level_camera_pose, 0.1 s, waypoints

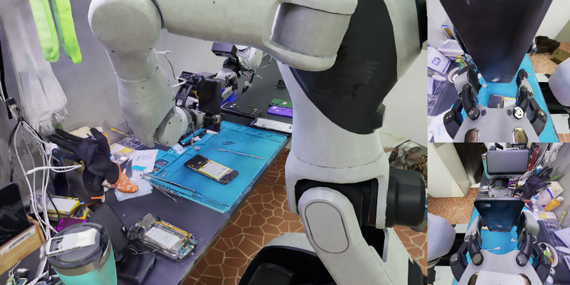R -11 340 882, -48 26 -83, -86 1 50, 79. L -16 396 873, 48 25 84, 87 1 -49, 81. Camera 549, 0 49 87, 100 0 0
R497585470452526417414501550079 L496599468548525584587501451081

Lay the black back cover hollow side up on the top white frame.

R497585470452526416414500550065 L495599468548524584587500451100
